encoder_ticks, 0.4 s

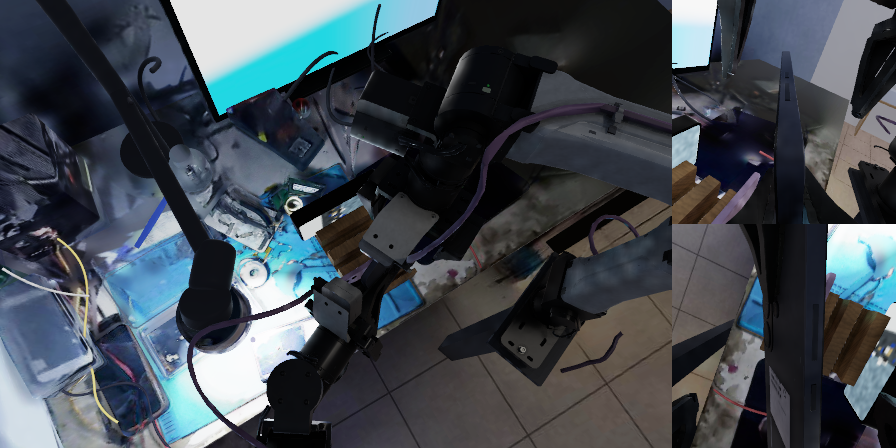R joints 18 87 85 -86 -14 -77, 239 -192 217, -3 23 -97, 100 9 -1, 89. L joints -51 112 45 66 34 -18, 231 -126 181, 9 -100 -1, -94 -9 32, 8. Camera 184 12 762, 23 -26 -94, -75 -66 0
2250,3038,3016,1074,1894,1169,89,1467,3318,2562,2795,2430,1839,8

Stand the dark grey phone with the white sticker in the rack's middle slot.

2245,3027,2975,1106,1886,1165,90,1464,3317,2561,2788,2427,2051,0
